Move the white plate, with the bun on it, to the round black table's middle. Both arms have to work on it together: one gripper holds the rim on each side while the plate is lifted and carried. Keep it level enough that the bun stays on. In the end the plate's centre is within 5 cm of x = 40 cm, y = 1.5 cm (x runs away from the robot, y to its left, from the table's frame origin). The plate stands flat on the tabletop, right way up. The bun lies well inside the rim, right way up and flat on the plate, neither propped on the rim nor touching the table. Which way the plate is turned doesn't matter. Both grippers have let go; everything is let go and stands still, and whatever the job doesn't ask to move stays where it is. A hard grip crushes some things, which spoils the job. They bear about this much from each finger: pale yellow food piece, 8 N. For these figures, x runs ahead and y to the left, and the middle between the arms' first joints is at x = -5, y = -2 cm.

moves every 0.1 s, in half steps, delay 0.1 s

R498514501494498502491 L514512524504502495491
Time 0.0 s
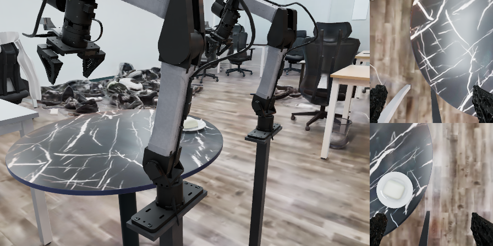C518 R532526571461589522558505581094 L430528428465590526558499582094

R495530503487496502491 L527524547507504488491
R491554504474494505486 L549544585513504479486
R482570505468490509490 L562554610518504473490
R474582505461486514485 L573562631524502467486
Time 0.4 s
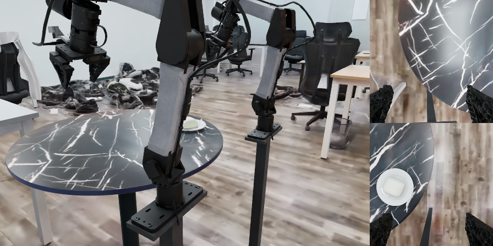C518 R533532571463591516558510581079 L435534435472592528561494579079

R469584501458482516490 L577562641530500466490
R466580499457482519486 L577566651532498462486
R463580496457482522491 L575568656533496459491
R466578492457482522486 L575568659534496458486
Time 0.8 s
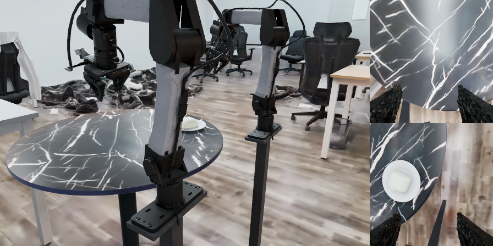C518 R531547573461592494555528579061 L449546455490593536563478574060

R466578489457484522490 L577566663536498457490
R465578487455484523485 L580564663536500457486
R466578484455484523490 L579564666536500457491
R466578482452486522486 L582564666536502457486
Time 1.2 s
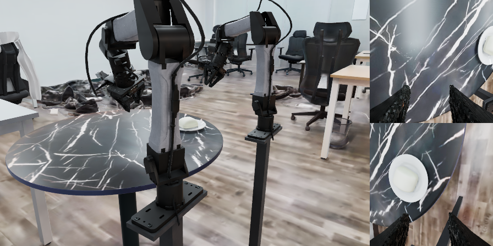C518 R527561574457586473548548573043 L461560477509588546558458570042

R468576478452488522491 L582564666538502456490
R468574471451488521486 L583564664538504456486
R469570468450488522490 L584564663539506455491
R468562463451490521494 L579558651538506456495
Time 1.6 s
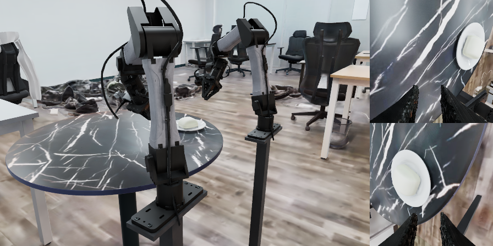C518 R524576573456576452541565564025 L473576499526579555549440563024

R468554463454492521500 L576554639537506458500
R469536465460494519500 L565542615533506463500
R471524467466496518500 L555530598529506468500
R474508472471498514500 L540512574527506475500
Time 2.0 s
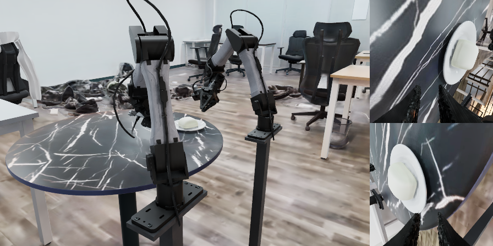C518 R521589570455563437536578552022 L483591516540568562538426556022

R476498475477500513500 L531498561526506481500
R479488480481500511500 L519482547523506487500
R484484487484502508500 L516474535518506491500
R487482487486502507500 L513474527514506493500
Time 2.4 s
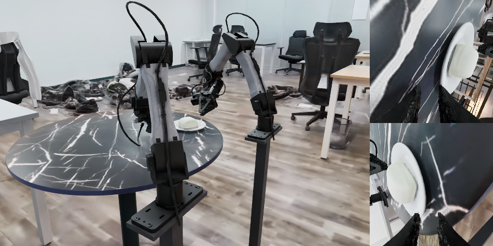C518 R520592568454558432532582548022 L486595522545560566532420551022

R488482489486502507500 L514478522510506493500
R489482488486502504500 L513480520508506494500
R489482488486502504500 L512482518508506494500
R493482486485502503500 L511486517507506496500
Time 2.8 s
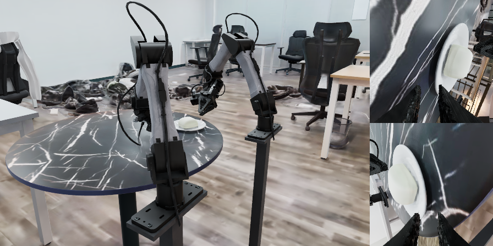C518 R519592569453557432530582548022 L487593524546558567532419549022

R497484485486502500500 L508492509505504497500
R502486484489502498500 L505498504
R504490488491500497500
R504494492
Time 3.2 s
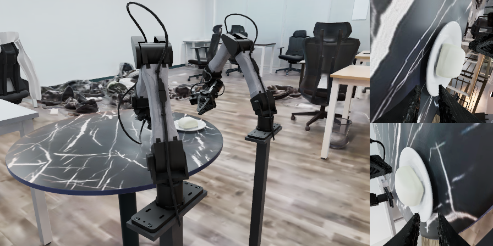C518 R518590568451553430529585544022 L488592525548555568531417546022

R504498495
hold
hold
hold
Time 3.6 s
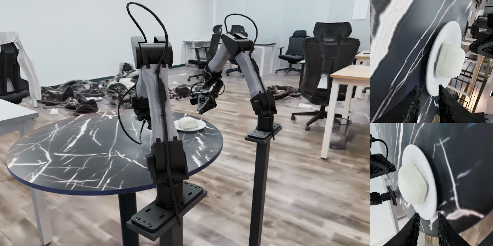C518 R518590567452551429530586542022 L488592525549555568531417545022

hold
R501516490 L517510496
R500532478 L532518493
R498542475 L533530495
R494548480 L521544496
R487540492507504503500 L506544501494494502500
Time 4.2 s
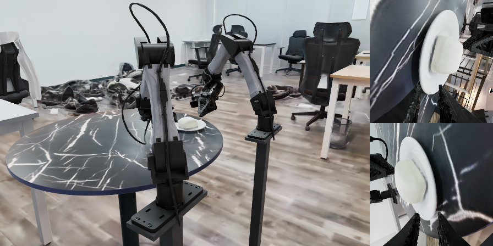C518 R519592563454550427530586541022 L493592526551553568532415543022

R484532494507504503500 L498538504495492503500
R481522489507506503500 L502522511496492505500
R477516484507504503500 L506512520499494506500
R479510483507506503500 L507506524499494506500
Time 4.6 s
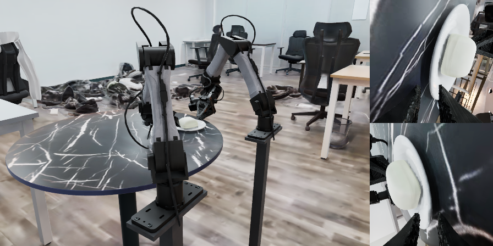C518 R517596560454551427530586541022 L495597527551554567531416545022

R478502488508506504500 L503500529501494504500
R479498497511506505500 L498498523501492504500
R482498502513504506500 L495500518499492506500
R486498507515502504500 L492502513499492506500
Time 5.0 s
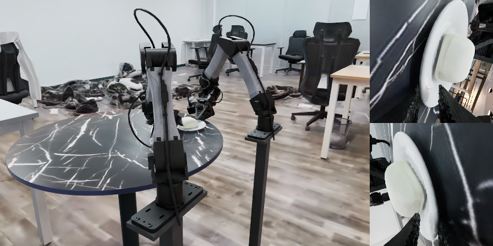C518 R515597556454548426532587537022 L498597530551554567531416544022

R489498509515502504500 L489504509499494506500
R489498509514502507500 L490502507499494506500
R491498511514500507500 L490500507499494506500
R492498510514500507500 L490500507498494504500
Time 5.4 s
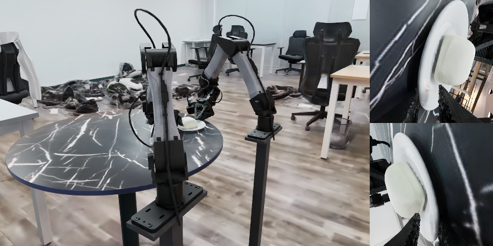C518 R514597556454549426533587537022 L498597530551554567531416545022

R492498510514500507500 L490500507498494504500
R492498510514502507500 L493500504
R492498510511500505500 L497500502
R496498508507500503500
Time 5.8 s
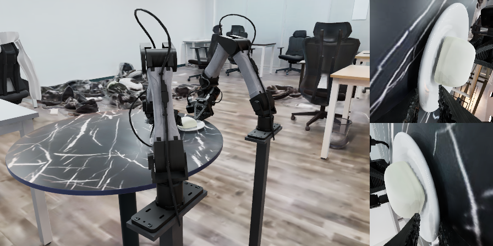C518 R514597557452551428530586541022 L497597531548555568531417546022

R501498504
hold
hold
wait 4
R501500502499500498478 L500500500500502500478
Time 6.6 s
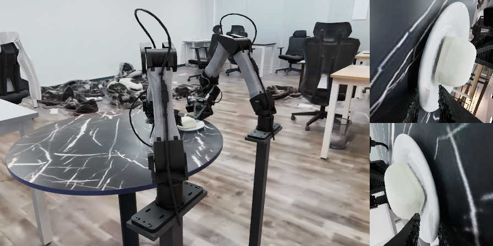C518 R513597557452552429529586543022 L497597531548556568531417546022

R500500500499500498478 L500500500500502500477
R497496499498502501491 L501492504504502499491
R496496498498502501490 L502492503504502499491
R496496498498502501490 L502494503504502499491
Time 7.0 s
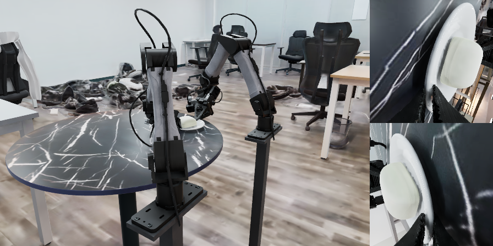C518 R514597557452553430530585543010 L497598531547557567531418548009

R496496498 L502494503
R497496499 L502494503
R497496499 L502494503
R496496498 L502494503
R498498497 L502494503
L502494503
L501496502
L501496502
L503496501
L503496501
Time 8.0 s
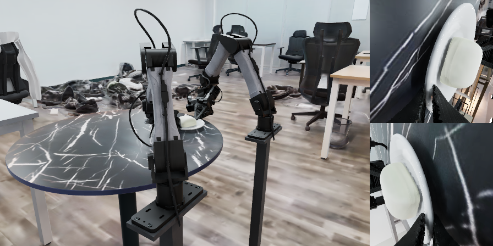C518 R514596558452553430530585543010 L496598531547557567531418548009

L504498502
L504498502
L504496502
R501492497 L503490501
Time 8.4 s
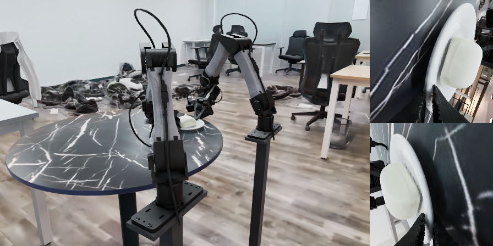C518 R513596558451552430530585543010 L496598531547557568531418548009

R502486499 L502482499
R492474496 L494470494
R484462491 L486460490
R461454478 L464452478
R440450468 L443444468
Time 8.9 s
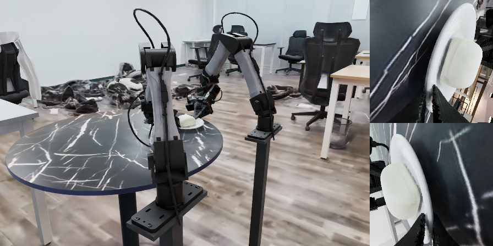C518 R512595557451553431531585543010 L495596531548555568530417546009

R420454460 L423448457
R411462456 L416454453
R416470457 L421462454
R415476458 L423468453
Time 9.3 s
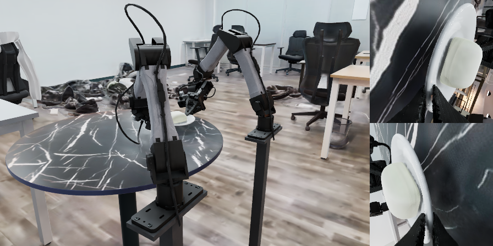C518 R502589553451553431531585543010 L484592526550554568529416546009

R412478458 L420470452499498506491
R412478462 L421470457500498507491
R410482462 L418472456500500507491
R407484461 L415474456498500508491
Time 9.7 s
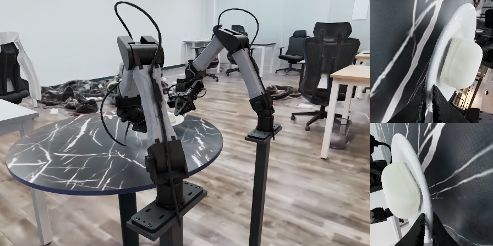C518 R490588546452554430533584543010 L473590520551553568528415545009

R407490466 L418476456497498509491
R403494463 L418482456496498508491
R402504462 L416488453493498507491
R406512464 L418494453490498507491
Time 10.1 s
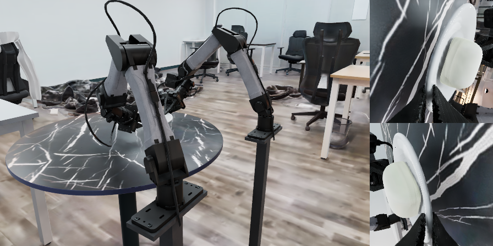C518 R478584541451553431531585543009 L460587515550551570529414542009

R405520462 L420504452491498504491
R407530461 L420514452489498502491
R426534468 L441520458490500499491
R430540470 L449524460489500498491
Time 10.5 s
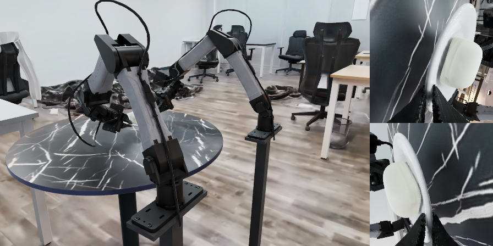C518 R465583536450551430528586543009 L448586510548552570531415542009

R433542472 L447526461490500499491
R436546476 L450532464490500499491
R441552477 L459536467490500499491
R455554482 L474538472490500499491
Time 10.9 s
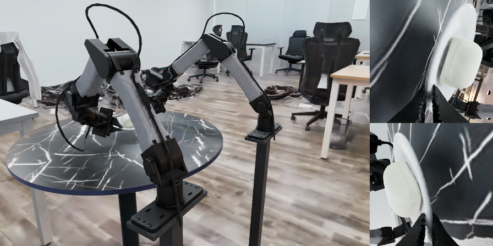C518 R457586532451551430529586542009 L440589506549552570530414542009

R462554487 L479538476490500499491
R471552493 L485536481491500501491
R475552495 L489536483491500501491
R478550496 L492534484492500503491
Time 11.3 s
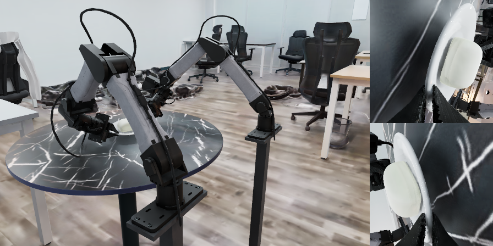C518 R455590530451551429530586541009 L437593504550552570529414543009

R479550497 L493532486492500503491
R480546499 L494530487492500503491
R482546498 L496528486492500503491
R482542498 L496524486492500503491
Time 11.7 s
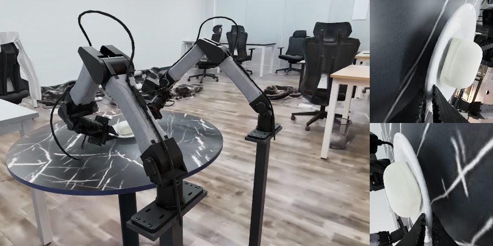C518 R454592530451551429530586541009 L437595504550552570529414543009

R483540497 L496524486492500503491
R484540498503500498516 L497522485491500504515
R484538498503500498516 L497522485491500504515
R484538498503500498513 L499522484489500502513
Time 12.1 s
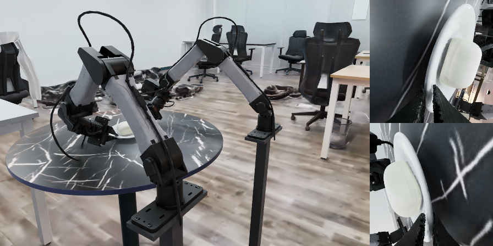C518 R454593529452551429530586541017 L436596504549552570531415542017

R484534508 L504520481488498496500
R482524512507502503500 L508516483488498493500
R481508515509502506500 L509514482489498491500
R489506519508502504500 L506510477489498491500
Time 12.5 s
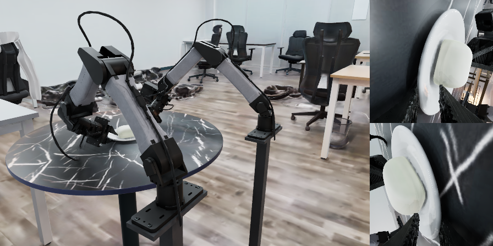C518 R454596528454551428532586540024 L435597504547554570534416542023

R498504523508502504500 L501506473492498491500
R509502532507502503500 L494504466493500493500
R519502543507502503500 L482502459494498494500
R531492554506500501500 L470490448494498494500
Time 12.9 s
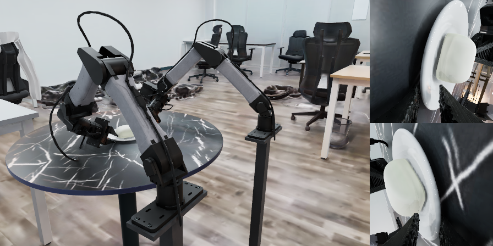C518 R453596529453551428531586541024 L435597502548555569533416543023

R543482565 L467480443497498495500
R549450563503502498526 L469452443497500495526
R550422553501500497526 L476428446497502495526
R548402543502500496540 L487406456498502494540
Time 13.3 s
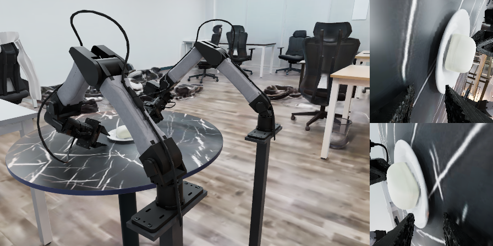C518 R456594537451550429529586541042 L428595495547556569533417545042

R546392537503500493540 L493392461498502494540
R537394526503498498533 L503400469498502494532
R532404515504498499514 L506406477501500494512
R531432506 L509424482
